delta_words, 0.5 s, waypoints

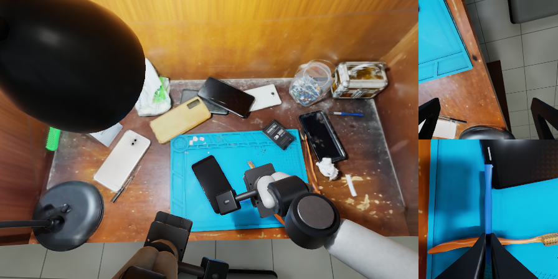R 112 587 82, -3 100 -1, -30 0 95, 5. L -89 510 -36, -6 100 5, -27 3 -96, 89. Camera 635, -1 93 37, 100 1 0

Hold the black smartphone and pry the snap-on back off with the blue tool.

R right 21 up 8 away 113 cw 8 tipright 2 close 4 L right 59 down 18 away 79 tipaway 5 cw 27 tipleft 8
